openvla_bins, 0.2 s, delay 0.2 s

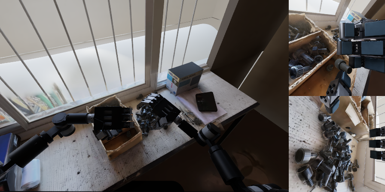R 29 142 814, -33 61 72, 20 79 -58, 114, tips -113 -41 144, -160 -172 131, -135 -193 130, -109 -213 121. L -109 164 722, 6 29 96, 78 -61 13, 0, tips -112 75 122, -96 95 110, -55 89 107, -33 107 96. Base. Camera 779, 0 -71 -70

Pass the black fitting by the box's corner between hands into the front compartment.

124 130 131 128 128 128 255 128 128 128 128 128 128 128 128 128 128 128 128 128 128 128 128 128 128 0 128 128 128 128 128 128 128 128 128 128 128 128 128 128 128
